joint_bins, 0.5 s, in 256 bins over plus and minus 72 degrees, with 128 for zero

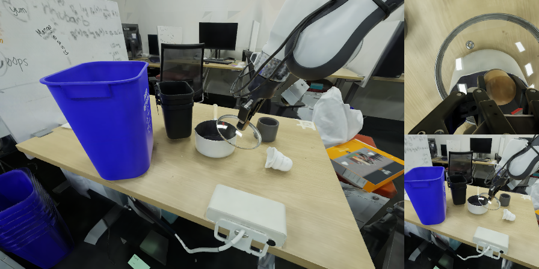R joints -14 18 16 -128 -6 161 -8, 617 30 144, 27 6 -96, -21 98 0, 37. Camera 333 447 397, 65 -54 -53, -63 -78 2

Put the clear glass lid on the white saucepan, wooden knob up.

134 144 126 165 125 90 130 0
